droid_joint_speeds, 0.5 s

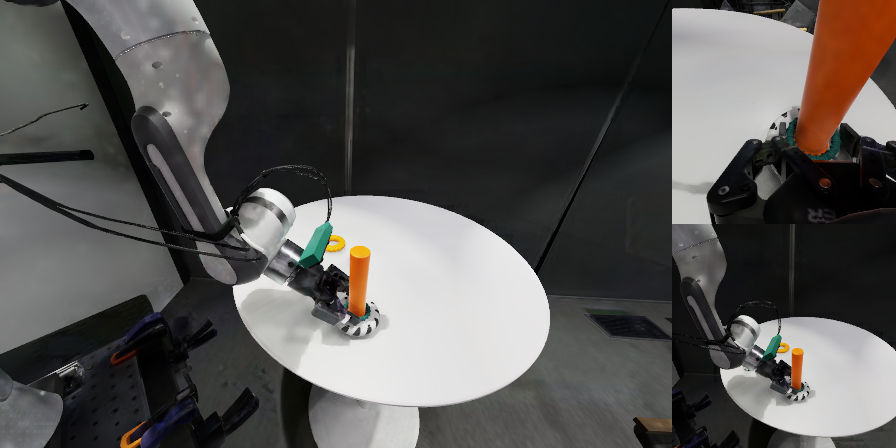R joints 0 31 -8 -133 -122 137 -15, 533 -197 37, 47 -69 -55, -81 -58 3, 65. Camera 251 -420 454, 60 63 -49, 72 -70 -1

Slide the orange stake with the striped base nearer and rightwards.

[-0.01, 0.00, 0.00, 0.00, -0.01, 0.00, 0.00, 0.71]
